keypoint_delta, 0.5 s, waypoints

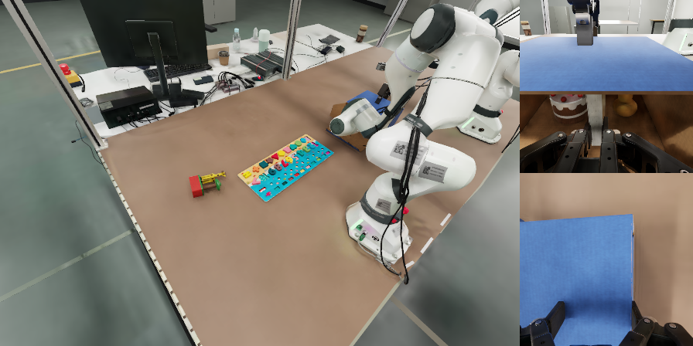R 690 635 1113, -17 97 -15, 73 23 65, 80. L 612 710 1017, 70 36 61, 66 -1 -75, 14. Camera 752, 6 75 66, 100 -8 0

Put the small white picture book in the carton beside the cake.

R501505500500500500500500500 L525505526490501512508500490
